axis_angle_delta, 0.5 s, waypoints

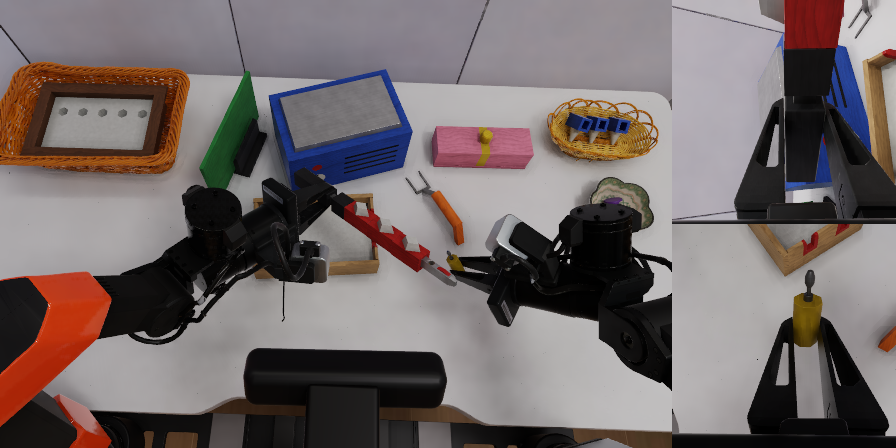R 241 -160 125, 35 72 -60, 88 -47 -4, 14. L 326 24 153, 65 -71 -27, -40 -3 -91, 22. Camera 18 8 744, 41 0 -91, 4 -100 2

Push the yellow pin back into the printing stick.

right position: -4.5 2.8 2.0; rotation: 0.75 -0.05 -0.66 20.6; gripper: 0.0
left position: 0.0 0.0 0.0; rotation: -0.59 -0.80 0.11 0.1; gripper: 0.0
